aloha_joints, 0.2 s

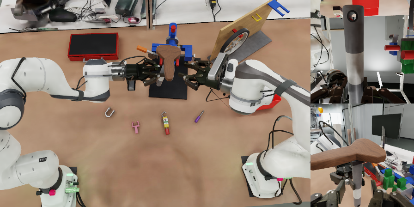R joints 26 -36 23 -149 131 160 -122, 355 -119 434, 52 81 -26, 84 -54 0, 51. L joints 11 18 -54 -125 -111 121 -32, 393 -38 365, -7 -100 5, 100 -7 2, 28. Camera -164 24 1267, 41 -2 -91, -6 -100 -1
[0.199, 0.309, -0.936, -2.189, -1.933, 2.115, -0.554, 0.32, 0.448, -0.620, 0.408, -2.607, 2.288, 2.790, -2.125, 0.58]

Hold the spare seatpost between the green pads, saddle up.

[0.186, 0.338, -0.947, -2.195, -2.019, 2.109, -0.478, 0.00, 0.448, -0.620, 0.408, -2.607, 2.288, 2.790, -2.125, 0.57]
